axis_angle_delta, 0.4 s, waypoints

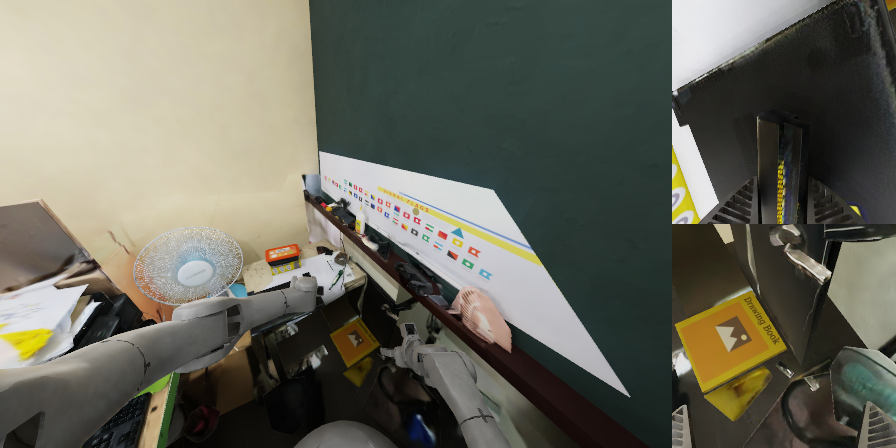R 450 -223 -24, 51 1 -86, 2 -100 0, 119. L 671 213 49, 54 26 -80, -82 -2 -56, 32. Base. Camera 51 23 820, 86 -1 -51, -2 -100 -1

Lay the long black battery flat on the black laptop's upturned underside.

right position: 0.0 0.0 0.0; gripper: 11.9
left position: 0.1 -0.1 -0.3; gripper: 2.4
base: 0.0 0.0 -0.4
